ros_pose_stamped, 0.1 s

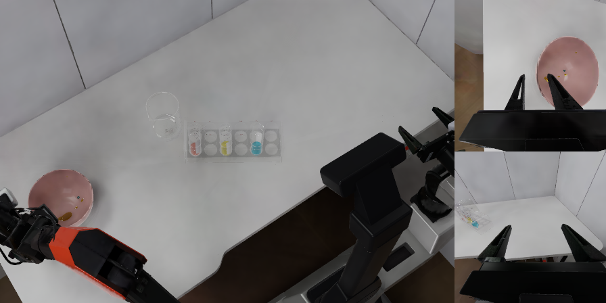R 127 -336 147, 100 -5 -5, -5 -100 -5, 95. L 442 496 77, 66 -16 -74, 2 -97 23, 38. Camera -240 446 1393, 39 -27 -88, -57 -82 0
right_pose: {position: {x: 0.1270, y: -0.3356, z: 0.1466}, orientation: {x: -0.723, y: 0.037, z: -0.690, w: 0.001}}
right_gripper: {position: 0.0946}
left_pose: {position: {x: 0.4420, y: 0.4958, z: 0.0774}, orientation: {x: 0.931, y: 0.049, z: 0.347, w: 0.104}}
left_gripper: {position: 0.0376}

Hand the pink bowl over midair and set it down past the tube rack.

left_pose: {position: {x: 0.4600, y: 0.4895, z: 0.0535}, orientation: {x: 0.934, y: 0.041, z: 0.338, w: 0.105}}
left_gripper: {position: 0.0369}
